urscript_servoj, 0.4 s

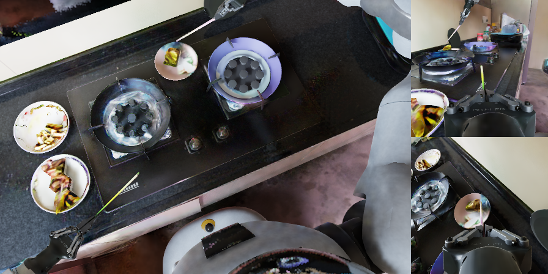R joints 29 52 -89 49 70 -27 -65, 645 -243 178, 13 59 -80, 81 -53 -26, 5. L joints 119 -27 -40 -89 -50 -35 60, 265 290 55, 38 -89 -26, -92 -40 1, 4. Camera 112 21 952, 26 -11 -96, -40 -92 0
servoj([0.5147, 0.9030, -1.5528, 0.8515, 1.2212, -0.4698, -1.1342]) # right
rq_move(243) # right
servoj([2.0824, -0.4774, -0.7046, -1.5525, -0.8655, -0.6139, 1.0475]) # left
rq_move(246) # left

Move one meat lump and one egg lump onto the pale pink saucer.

rq_move(255) # right
servoj([2.4076, -0.5179, -1.1277, -1.9627, -0.9348, -0.1677, 0.8416]) # left
rq_move(255) # left
